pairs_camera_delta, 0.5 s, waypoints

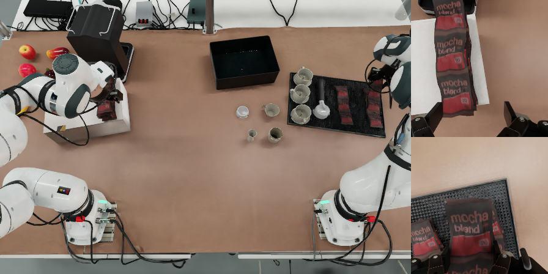R 804 -244 1271, 0 38 93, 94 31 -13, 57. L -395 -143 1094, -2 16 99, 100 -4 2, 84. Camera 1187, -1 -40 -92

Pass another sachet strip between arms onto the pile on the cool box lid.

R: position x=-98 y=+21 z=-33 rotation rx=-1.7 ry=+3.0 rz=+5.2 grip=-40 | L: position x=+75 y=+4 z=-6 rotation rx=-1.9 ry=+4.6 rz=+7.9
